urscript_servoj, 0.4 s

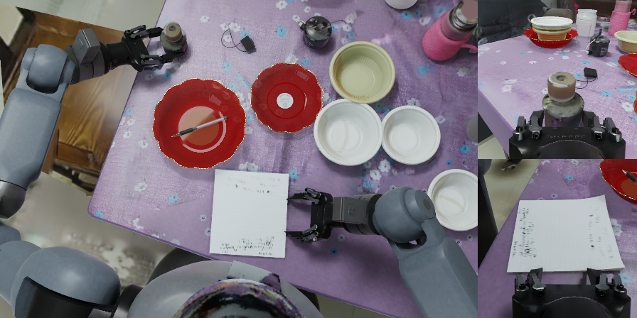R joints -51 41 -8 118 -4 -23 -67, 247 -48 13, -13 59 -79, 98 22 0, 68. L joints 57 -45 -27 -76 -24 8 53, 543 315 26, 61 -63 -47, -71 -70 1, 57. Camera 119 24 1186, 18 6 -98, 31 -95 0
servoj([-0.8884, 0.7106, -0.1429, 2.0526, -0.0743, -0.4069, -1.1662]) # right
rq_move(87) # right
servoj([0.9871, -0.7829, -0.4712, -1.3312, -0.4188, 0.1457, 0.9197]) # left
rq_move(113) # left

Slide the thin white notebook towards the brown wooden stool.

servoj([-0.8690, 0.7928, -0.1949, 2.0353, -0.1002, -0.4293, -1.1596]) # right
rq_move(89) # right
servoj([0.9858, -0.7818, -0.4708, -1.3257, -0.4154, 0.1445, 0.9186]) # left
rq_move(215) # left
